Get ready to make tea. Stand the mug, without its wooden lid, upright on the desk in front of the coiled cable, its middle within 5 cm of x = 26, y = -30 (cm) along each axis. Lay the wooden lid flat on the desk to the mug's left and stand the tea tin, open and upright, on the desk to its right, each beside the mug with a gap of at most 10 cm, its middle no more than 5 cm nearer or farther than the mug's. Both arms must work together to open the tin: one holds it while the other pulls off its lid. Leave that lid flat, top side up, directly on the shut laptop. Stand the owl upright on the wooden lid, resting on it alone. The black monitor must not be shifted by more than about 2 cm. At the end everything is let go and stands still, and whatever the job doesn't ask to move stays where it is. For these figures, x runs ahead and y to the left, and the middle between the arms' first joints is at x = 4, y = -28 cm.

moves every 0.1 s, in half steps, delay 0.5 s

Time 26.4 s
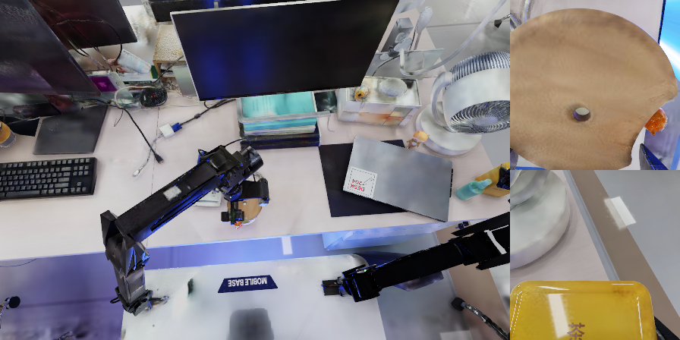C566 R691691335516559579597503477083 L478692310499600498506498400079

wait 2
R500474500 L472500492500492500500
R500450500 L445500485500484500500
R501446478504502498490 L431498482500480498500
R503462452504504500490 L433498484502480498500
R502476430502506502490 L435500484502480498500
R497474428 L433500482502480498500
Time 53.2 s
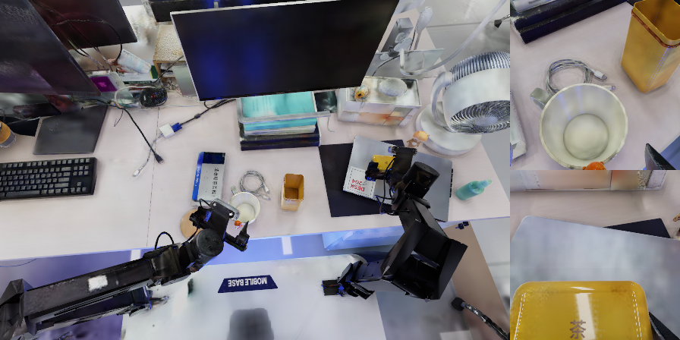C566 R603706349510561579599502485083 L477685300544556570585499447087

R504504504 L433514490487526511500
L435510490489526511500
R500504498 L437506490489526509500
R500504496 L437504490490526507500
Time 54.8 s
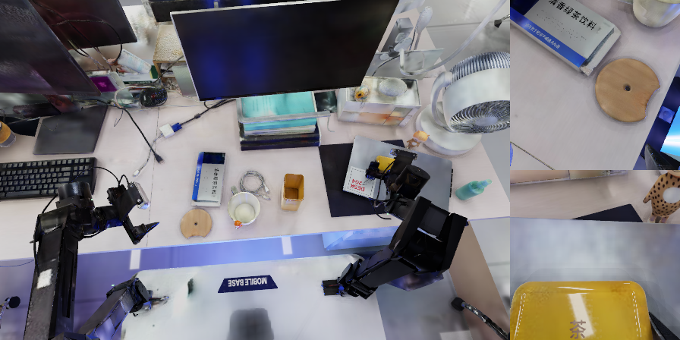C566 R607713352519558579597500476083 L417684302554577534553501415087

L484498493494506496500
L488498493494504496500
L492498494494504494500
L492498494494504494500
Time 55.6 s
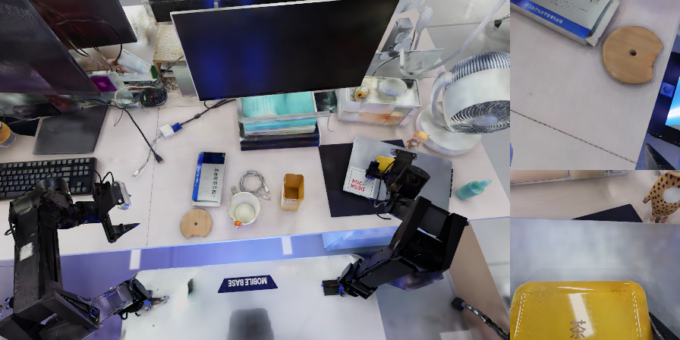C566 R607713352520558579597500476083 L408684302554579528544502410087

L508498495495500492500
L508498495495500492500
L508498493495498492500
L508498495497498492500
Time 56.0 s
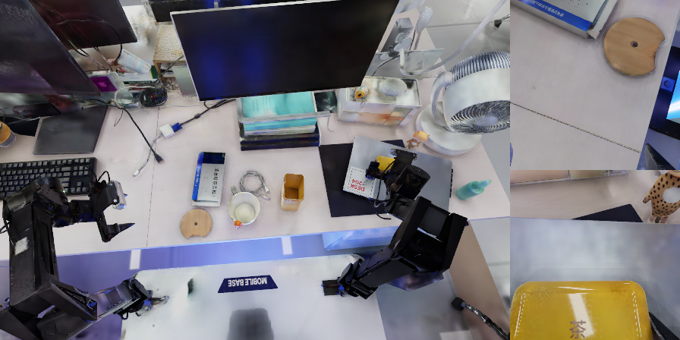C566 R607713352520558579597500476083 L406684302554580527542502409087

L506498496498498494500
L506498498
L504500498
hold
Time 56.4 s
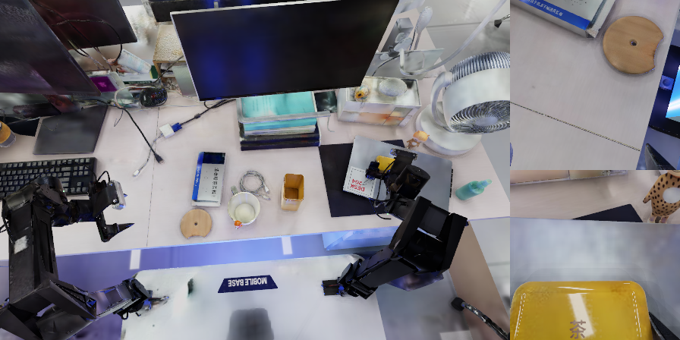C566 R607713352520558579597500476083 L406684302555580526542500409087

hold
hold
hold
R500500498498500502514
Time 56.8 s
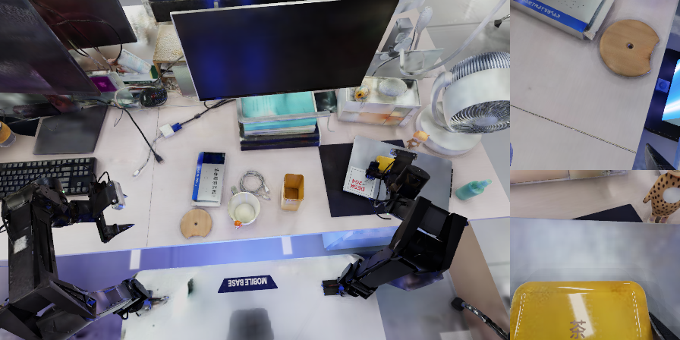C566 R607713352520558579597500476083 L406684302556579525542499409087

hold
hold
hold
hold
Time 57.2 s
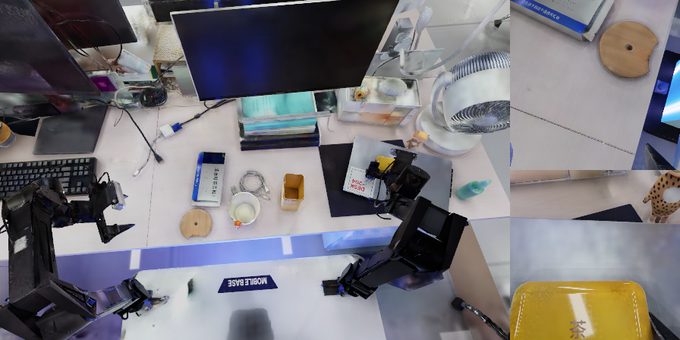C566 R607713352520558579597500476083 L407684302556578526543499410087

hold
R495480484
R492458469
R497446478504506498500
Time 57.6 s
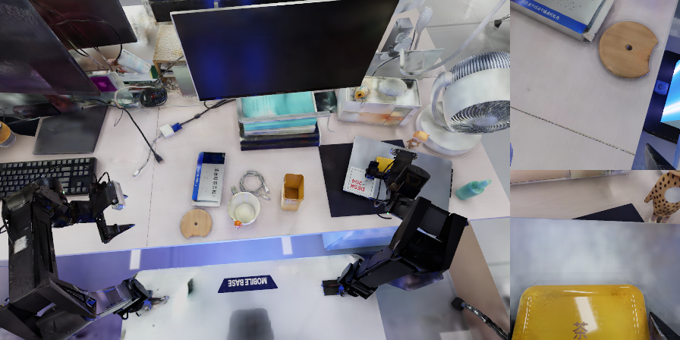C566 R607713352519558579597501476086 L407684302557578526543499410087

R508434502510512493500
R522438525513524491495
R529442542515532489495
R537446552517536489494
R539450553517538489500
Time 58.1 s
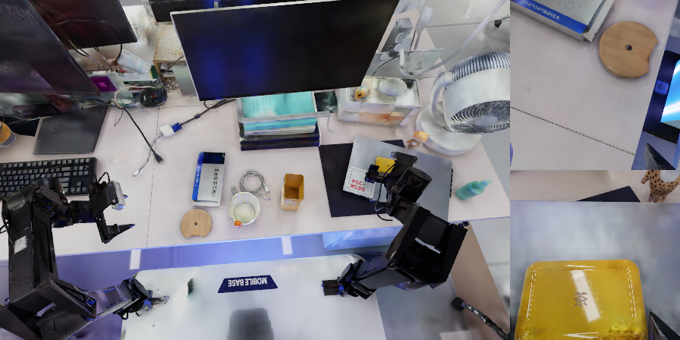C566 R605711346519563575596503473086 L407684302557578526543499410087

R541448553517540489495
R539448551517540489500
R539448549517540489494
R539450549515540489500
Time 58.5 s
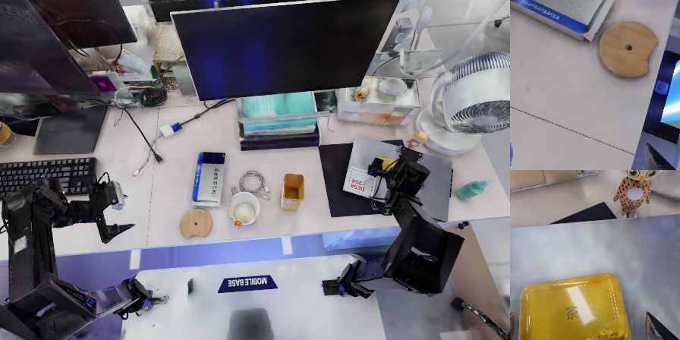C566 R609706350535562571590500456081 L407684302557578526543499410087

R526458534515524491500
R522460529514522493500
R524460534512522493500
R524456538513524491500
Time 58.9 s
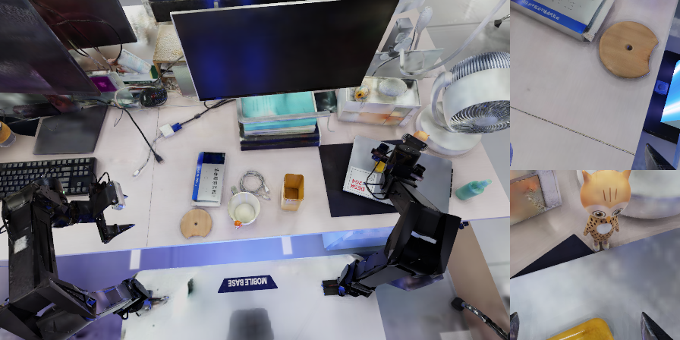C566 R615703357555558561575497434074 L407684302557578526543499410087

R516462527512514493500
R513464523512512493493
R514464525512512493493
R514462527512512493500
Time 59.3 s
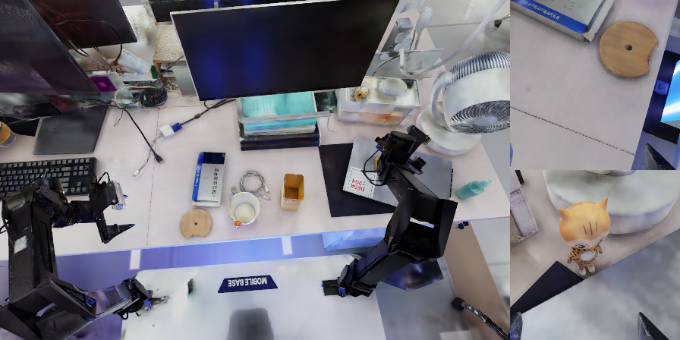C566 R620701362566555551563496422072 L407684302557578526543499410087

R512462525512512493500
R512464525510512493500
R512464525510512493500
R511466521510508493500
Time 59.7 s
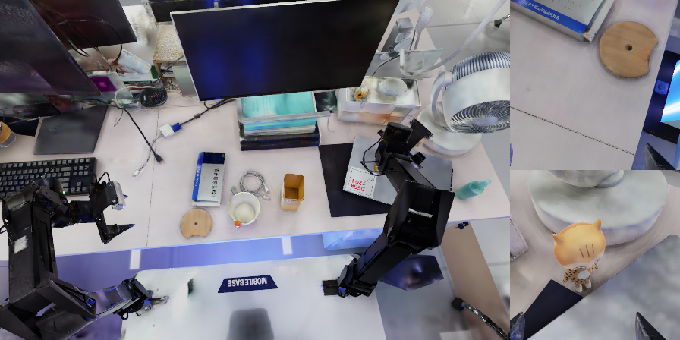C566 R622699364572554545555496417066 L407684302557578526543499410087

R507466516512504495500
R505468514512500495500
R505468514510500495500
R505468516510500495500
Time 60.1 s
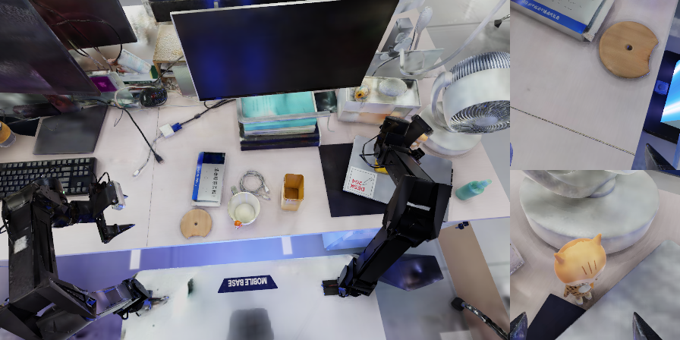C566 R624698367576552539548495413066 L407684302557578526543499410087

R505468514510500495500
R503474512510498495500
R501482508506498496500
R500488504
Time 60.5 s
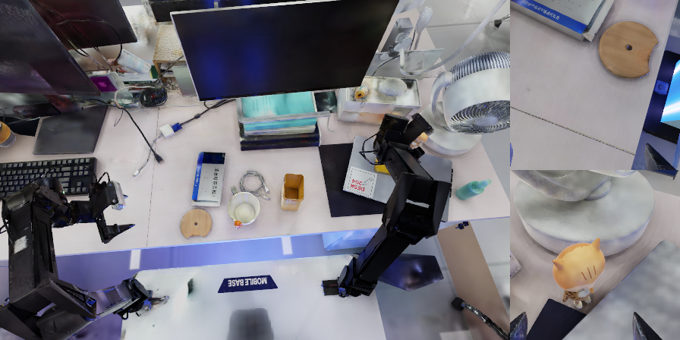C566 R624698367577552537547495412066 L407684302557578526543499410087

R500494502
R500496502
hold
hold
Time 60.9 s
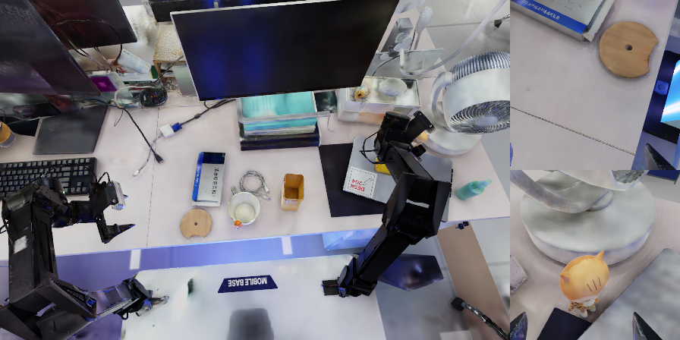C566 R625695369578549540547498412066 L407684302557578526543499410087

R516510507
R529524510
R524526507
R521526509
R521520515
R523524515
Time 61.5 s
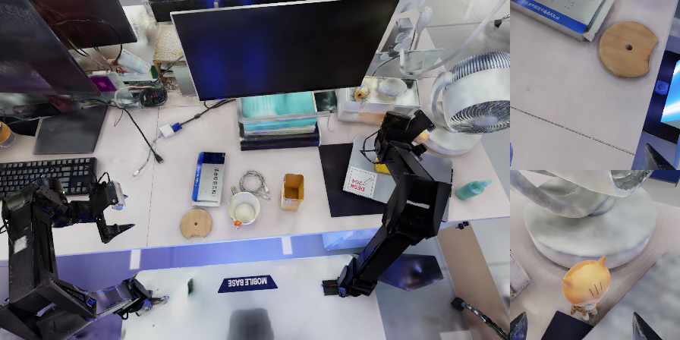C566 R625694369578548540547498412066 L407684302557578526543499410087

R516518507
R512516507
R511514509
R511518509
